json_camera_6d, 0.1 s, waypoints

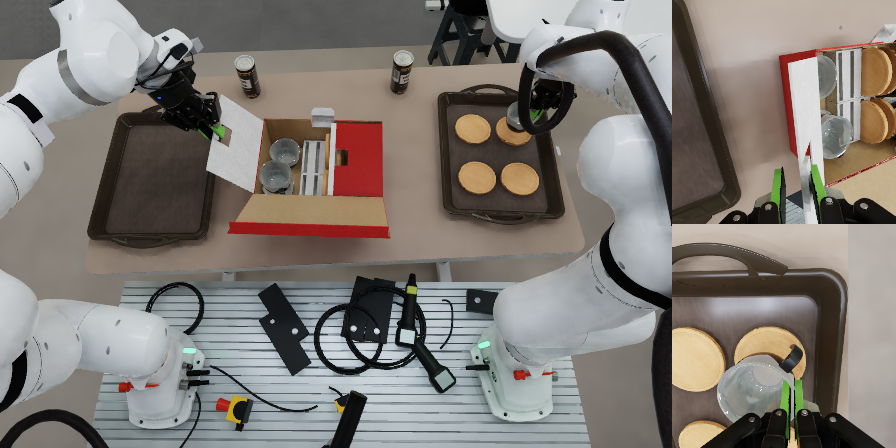R 509 -281 1085, 2 43 90, 100 3 -4, 6. L -260 -196 908, 40 45 79, 91 -14 -38, 25. Camera 959, -1 -42 -91
{"right": {"position": [0.509, -0.281, 1.085], "rotation": [0.041, -0.904, 0.425, 0.999, 0.028, -0.037], "gripper": 0.006}, "left": {"position": [-0.260, -0.196, 0.908], "rotation": [0.058, -0.879, 0.473, 0.913, -0.144, -0.381], "gripper": 0.025}}

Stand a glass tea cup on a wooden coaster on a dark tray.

{"right": {"position": [0.512, -0.281, 1.090], "rotation": [0.033, -0.904, 0.426, 0.999, 0.022, -0.030], "gripper": 0.000}, "left": {"position": [-0.260, -0.196, 0.908], "rotation": [0.059, -0.879, 0.474, 0.918, -0.139, -0.372], "gripper": 0.025}}
